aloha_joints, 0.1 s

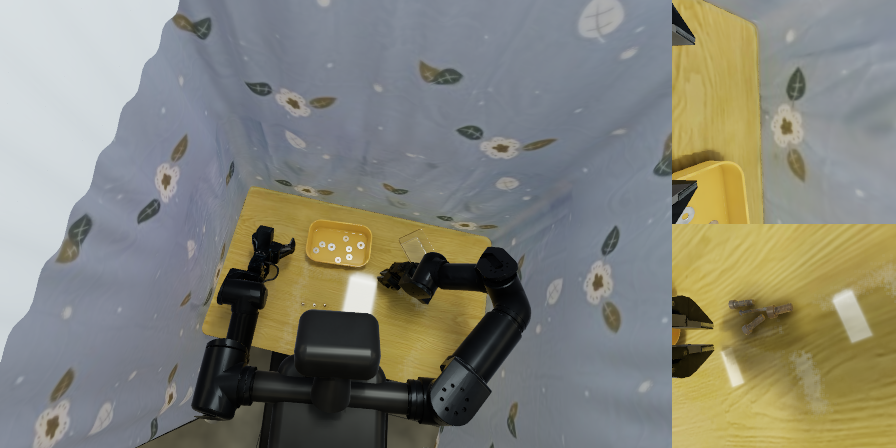R joints -83 -41 136 -99 99 -19 5, 361 -164 48, 15 34 -93, -86 51 5, 15. L joints 13 10 -1 -123 7 54 -6, 458 219 161, 80 -15 -58, -18 -98 1, 107. Camera 64 6 1420, 34 1 -94, 8 -100 2
[0.223, 0.178, -0.017, -2.153, 0.119, 0.943, -0.111, 1.00, -1.444, -0.717, 2.375, -1.735, 1.732, -0.330, 0.083, 0.14]

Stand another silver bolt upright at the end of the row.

[0.223, 0.178, -0.017, -2.153, 0.119, 0.943, -0.111, 1.00, -1.482, -0.709, 2.412, -1.722, 1.760, -0.394, 0.045, 0.14]
